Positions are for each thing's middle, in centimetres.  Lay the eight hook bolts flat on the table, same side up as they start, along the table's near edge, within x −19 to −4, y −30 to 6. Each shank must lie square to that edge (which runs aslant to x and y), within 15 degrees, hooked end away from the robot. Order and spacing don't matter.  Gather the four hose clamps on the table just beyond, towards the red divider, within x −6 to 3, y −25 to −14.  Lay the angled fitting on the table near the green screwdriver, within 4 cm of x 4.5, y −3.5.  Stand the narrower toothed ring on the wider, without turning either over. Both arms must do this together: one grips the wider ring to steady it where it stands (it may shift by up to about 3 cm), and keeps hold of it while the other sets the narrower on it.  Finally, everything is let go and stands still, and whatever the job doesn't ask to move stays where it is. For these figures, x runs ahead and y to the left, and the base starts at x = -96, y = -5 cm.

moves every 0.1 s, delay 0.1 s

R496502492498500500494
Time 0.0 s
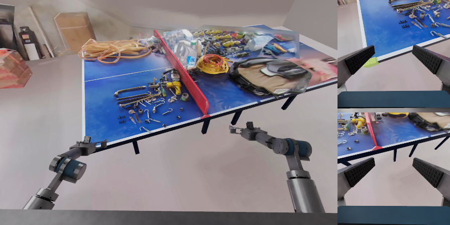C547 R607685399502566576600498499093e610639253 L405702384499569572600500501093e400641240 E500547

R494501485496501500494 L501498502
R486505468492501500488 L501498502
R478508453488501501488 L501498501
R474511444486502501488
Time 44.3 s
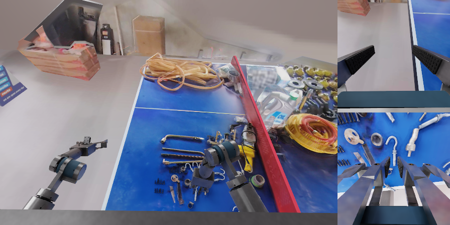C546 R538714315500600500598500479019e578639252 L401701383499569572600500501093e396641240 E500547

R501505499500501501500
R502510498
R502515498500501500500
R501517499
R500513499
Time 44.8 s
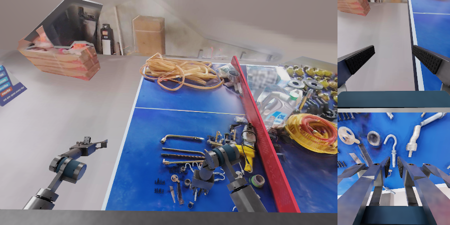C546 R538719315500600500597500477019e579639250 L401701383499569572600500501093e396641240 E500547

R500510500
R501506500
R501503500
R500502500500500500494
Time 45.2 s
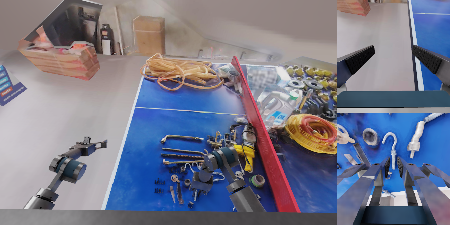C546 R538722315500600500597500477019e579639250 L401701383499569572600500501093e396641240 E500547

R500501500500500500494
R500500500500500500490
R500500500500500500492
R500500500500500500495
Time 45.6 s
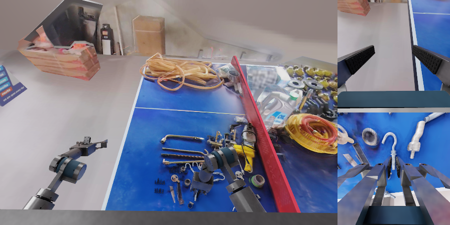C546 R538723315500600500597500477010e579639250 L401701383499569572600500501093e396641240 E500547

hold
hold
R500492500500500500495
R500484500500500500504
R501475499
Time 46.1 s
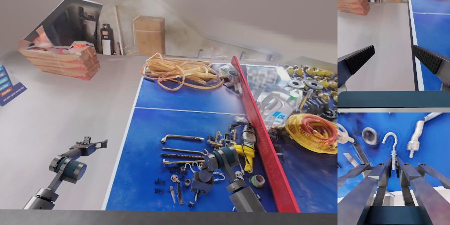C546 R539721314500600500597500477009e579639249 L401701383499569572600500501093e396641240 E500547

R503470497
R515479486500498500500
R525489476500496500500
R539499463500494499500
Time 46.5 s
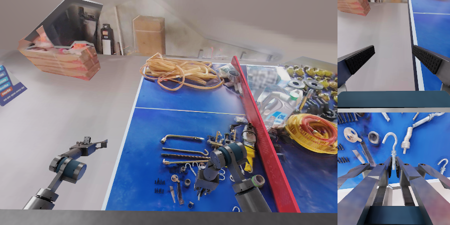C546 R544711309500600500598500480009e584640245 L401701383499569572600500501093e396641240 E500547

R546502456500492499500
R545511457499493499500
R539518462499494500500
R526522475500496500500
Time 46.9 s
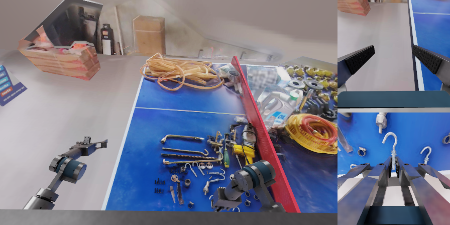C546 R561714292500600500600500491009e598641230 L401701383499569572600500501093e396641240 E500547

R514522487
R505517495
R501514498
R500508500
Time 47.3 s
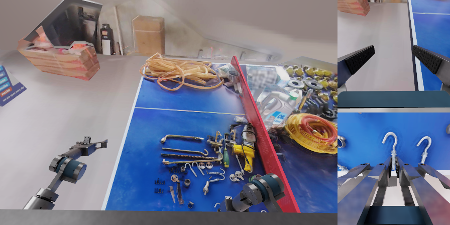C546 R565722289500600500600500492009e604640223 L401701383499569572600500501093e396641240 E500547

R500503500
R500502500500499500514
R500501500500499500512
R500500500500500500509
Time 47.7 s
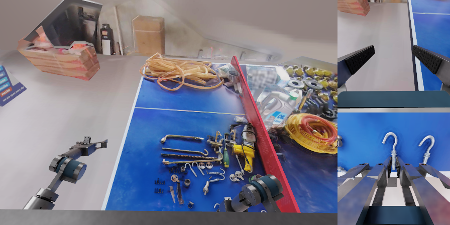C546 R565723289500600500600500492015e604640223 L401701383499569572600500501093e396641240 E500547

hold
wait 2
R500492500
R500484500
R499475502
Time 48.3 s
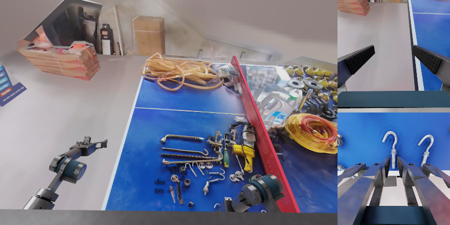C546 R565720289501600500600499493019e603641224 L401701383499569572600500501093e396641240 E500547

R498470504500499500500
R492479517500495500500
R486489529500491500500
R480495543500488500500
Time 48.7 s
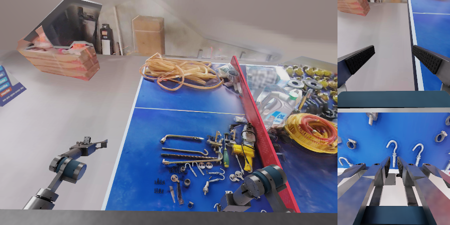C546 R563711295501600500600499499019e601641234 L401701383499569572600500501093e396641240 E500547

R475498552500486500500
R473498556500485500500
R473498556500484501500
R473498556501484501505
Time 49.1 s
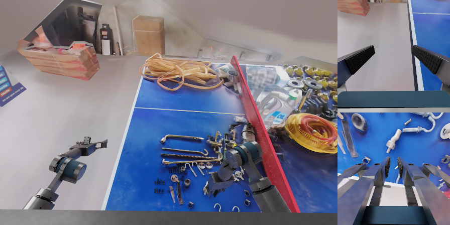C546 R553711317501600499597499522019e593639256 L401701383499569572600500501093e396641240 E500547

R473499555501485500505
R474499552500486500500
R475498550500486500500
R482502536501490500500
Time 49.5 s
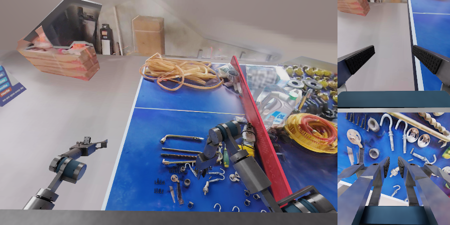C546 R544711337501600499591499541022e586632273 L401701383499569572600500501093e396641239 E500547

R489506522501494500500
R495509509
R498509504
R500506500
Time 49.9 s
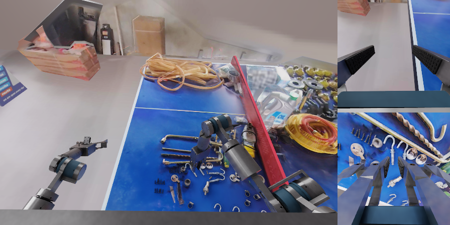C546 R540714345501600500588499548022e581627281 L401701383499569572600500501093e396641240 E500547

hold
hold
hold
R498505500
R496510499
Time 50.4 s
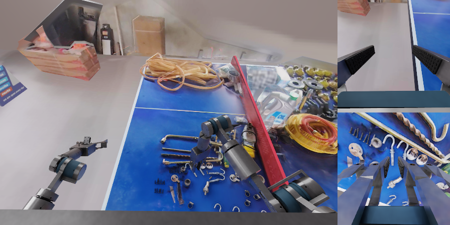C546 R540715345501600500588499548022e581628281 L401701383499569572600500501093e396641240 E500547

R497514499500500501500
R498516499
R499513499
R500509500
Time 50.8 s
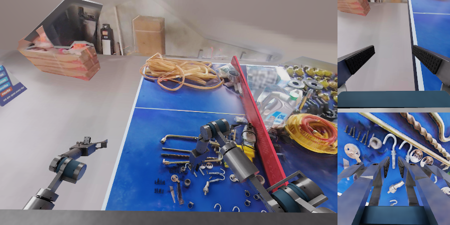C546 R539721345500600500588500548022e581628280 L401701383499569572600500501093e396641240 E500547

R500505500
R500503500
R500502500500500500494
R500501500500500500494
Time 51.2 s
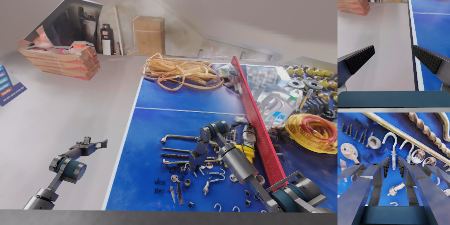C546 R539723345500600500588500548022e580628280 L401701383499569572600500501093e396641240 E500547

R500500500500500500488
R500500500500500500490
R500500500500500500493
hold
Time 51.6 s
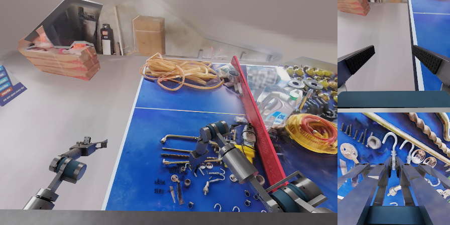C546 R539723345500600500588500548009e580628280 L401701383499569572600500501093e396641240 E500547

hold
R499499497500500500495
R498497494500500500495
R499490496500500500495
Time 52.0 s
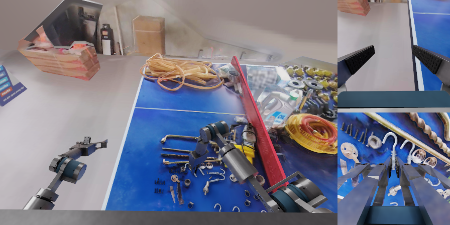C546 R538722344500600500587500549009e580628279 L401701383499569572600500501093e396641240 E500547

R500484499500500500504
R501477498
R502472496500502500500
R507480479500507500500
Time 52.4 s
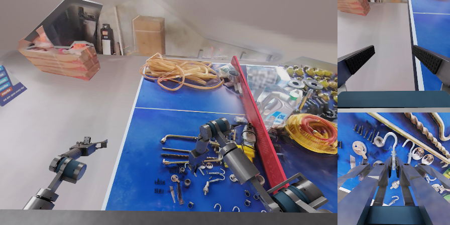C546 R537715342500600500587500549009e581629277 L401701383499569572600500501093e396641240 E500547

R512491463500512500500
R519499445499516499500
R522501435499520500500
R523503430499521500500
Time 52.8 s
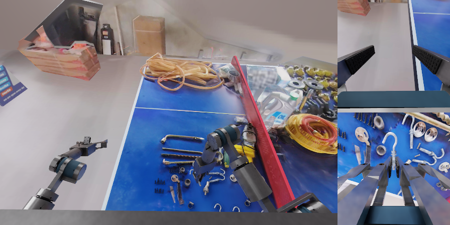C546 R543710321499600500597501526009e587637261 L401701383499569572600500501093e396641240 E500547

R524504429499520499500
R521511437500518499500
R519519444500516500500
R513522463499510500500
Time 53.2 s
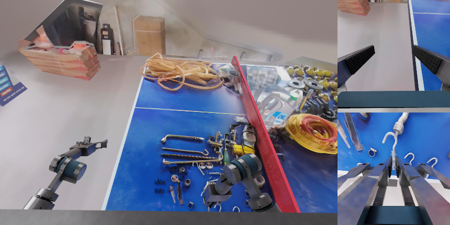C546 R550713298500600500600500501009e593642238 L401701383499569572600500501093e396641240 E500547

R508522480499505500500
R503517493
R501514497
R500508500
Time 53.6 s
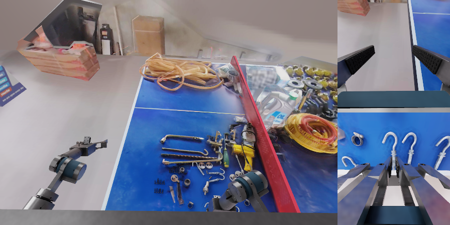C546 R553721290499600499600501494009e596642227 L401701383499569572600500501093e396641240 E500547

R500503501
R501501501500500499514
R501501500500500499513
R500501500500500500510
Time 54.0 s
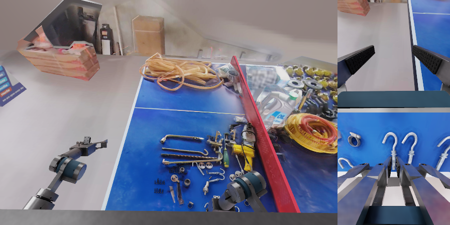C546 R553723290500600499600500493015e596642227 L401701383499569572600500501093e396641240 E500547

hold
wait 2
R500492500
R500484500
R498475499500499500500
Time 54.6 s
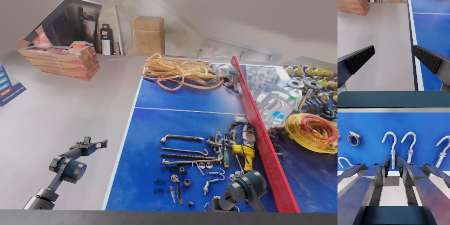C546 R554720290501600499600499494019e596642228 L401701383499569572600500501093e396641240 E500547

R495470499500497500500
R478479494501486500500
R463489488501475500500
R450496482500467500500
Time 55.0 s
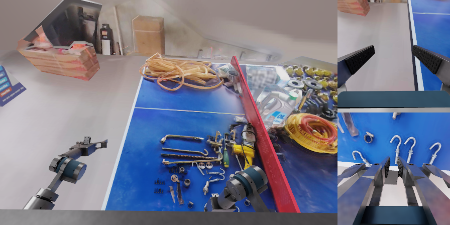C546 R548711288501600500600499508020e593642231 L401701383499569572600500501093e396641240 E500547

R443499481500462500500
R456503486500472501500
R472507492500483501500
R488510497500492500500
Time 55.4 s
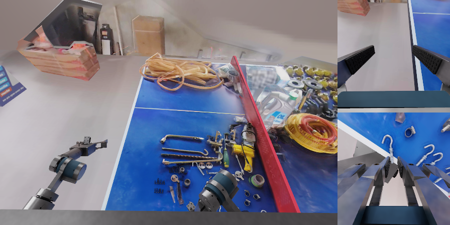C546 R528712281501600499585500553020e587642237 L401701383499569572600500501093e396641240 E500547

R496510499
R500506500
hold
hold
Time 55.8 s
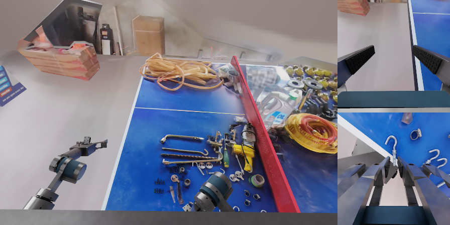C546 R526714281500600500584500554020e587642237 L401701383499569572600500501093e396641240 E500547

hold
R501505500
R502510500500499500500
R502514500
R501516500
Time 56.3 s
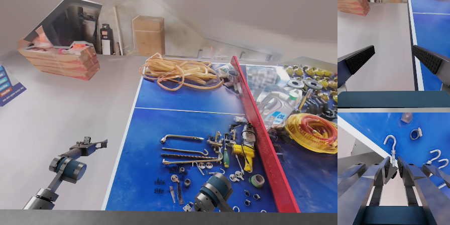C546 R527717282500600500584500555020e587642237 L401701383499569572600500501093e396641240 E500547

R500513499
R500510499
R500506500
R500503500
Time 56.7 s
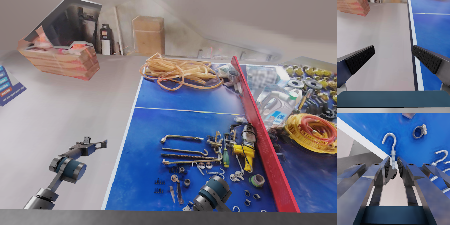C546 R527722282500600500584500555020e588642236 L401701383499569572600500501093e396641240 E500547

R500502500500499500494
R500501500500499500494
R500500500500500500490
R500500500500500500492
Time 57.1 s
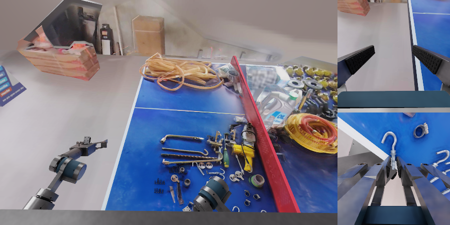C546 R527723282500600500583500556013e588642236 L401701383499569572600500501093e396641240 E500547

R500500500500500500495
hold
hold
R500492500500500500495
R500484499500500500504
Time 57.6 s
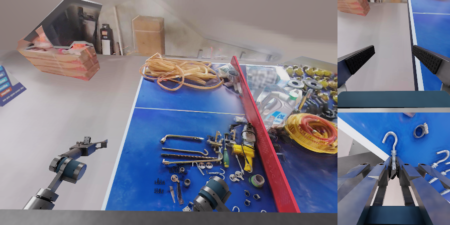C546 R527722281501600500583499556009e588642236 L401701383499569572600500501093e396641240 E500547

R501475501500502500500
R503470503500504500500
R514480510500517500500
R525491517500529500500
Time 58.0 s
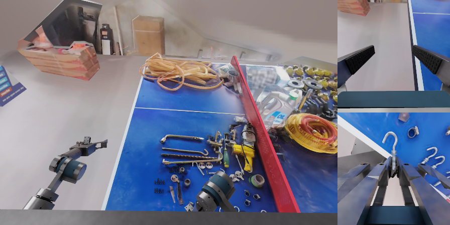C546 R529713282500600500587500550009e587642237 L401701383499569572600500501093e396641240 E500547

R531506521500536500500
R534516523500539500500
R525521514500526500500
R513522507500513500500
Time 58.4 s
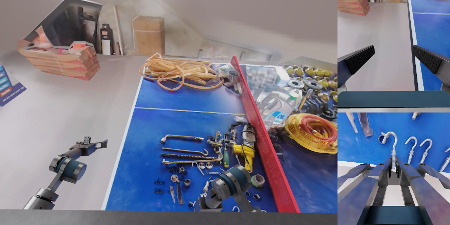C546 R541715291500600500600500501009e588642233 L401701383499569572600500501093e396641240 E500547

R505518502500505500500
R501513501
R500507500
R500503500
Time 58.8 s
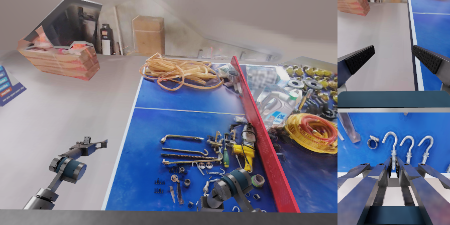C546 R543722292500600500600500493009e589642231 L401701383499569572600500501093e396641240 E500547

R500502500500500500514
R501501500500500500512
R500500500500501500509
hold
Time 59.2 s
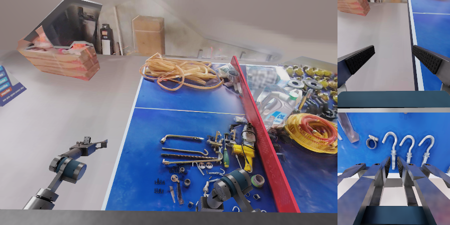C546 R543722292500600500600500493019e589642231 L401701383499569572600500501093e396641240 E500547

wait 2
R500492500
R500484500
R501476502500501500500
R502470505500503500500
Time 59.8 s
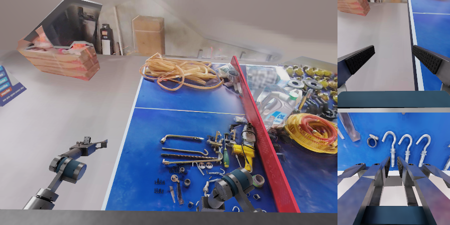C546 R544718291500600499600500493019e589642232 L401701383499569572600500501093e396641240 E500547

R508479520500516500500
R515489534500528500500
R523495549500540500500
R526498560500548500500
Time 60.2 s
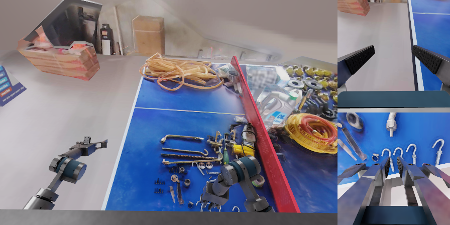C546 R548711302500600499592500462019e584641238 L401701383499569572600500501093e396641240 E500547

R527499564501550500505
R527499564501550500505
R526499560500547500500
R525498558500545500500
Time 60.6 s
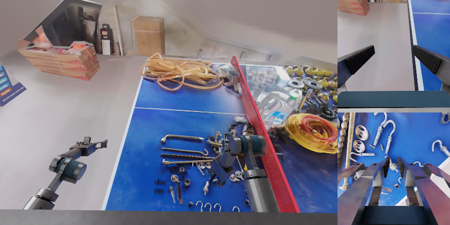C546 R562711331501600499533499406022e576636256 L401701383499569572600500501093e396641240 E500547

R517502542500531500500
R510507526501518500500
R505510511500509500500
R501510502e508501502
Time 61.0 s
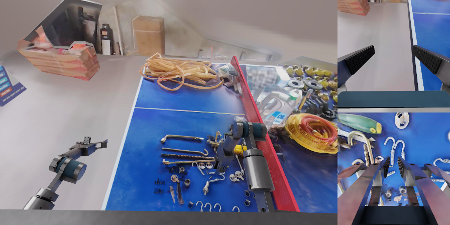C546 R567713343500600500501500400022e574632267 L401701383499569572600500501093e396641240 E500547

R500505500e508502500
R501501501
R500500501
hold
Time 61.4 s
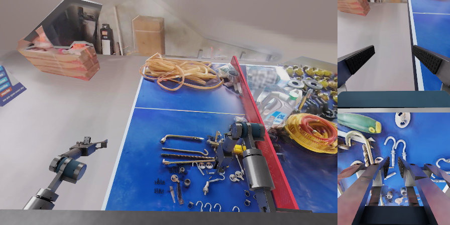C546 R567714343501600499500499400022e576632268 L401701383499569572600500501093e396641240 E500547

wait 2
R500505501
R499510501501501500500
R499514501
R500517500
